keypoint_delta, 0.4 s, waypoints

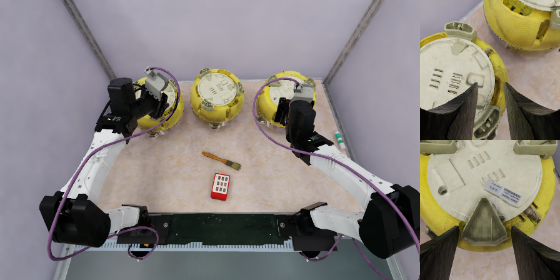R 280 636 491, 21 28 94, 98 -5 -20, 60. L -190 582 500, 49 39 78, 76 24 -60, 30. Camera 852, -3 87 50, 100 4 0

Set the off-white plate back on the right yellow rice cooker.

R500506504538494492460499508 L500500500503501497496499503
